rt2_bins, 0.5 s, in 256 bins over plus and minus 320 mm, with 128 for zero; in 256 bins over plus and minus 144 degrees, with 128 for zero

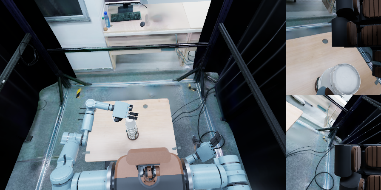R 281 -406 307, 77 4 -63, -3 100 2, 145, tips -79 -43 124, -125 -204 91, -101 -217 86, -14 -82 62, 5 -92 53. L 453 125 385, 40 2 -91, 11 -99 3, 81, tips -76 66 113, -91 159 115, -67 170 112, -12 82 61, 8 92 53. Camera -102 13 1444, 57 -1 -82, -5 -100 -2

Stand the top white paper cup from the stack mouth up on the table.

0 128 128 128 128 128 128 1 128 128 128 128 128 128 128 128 128 128 128 128 128 128 128 128 127 119 128 128 128 111 128 128 128 128 128 128 128 128 128 128 128 128 128 128 128
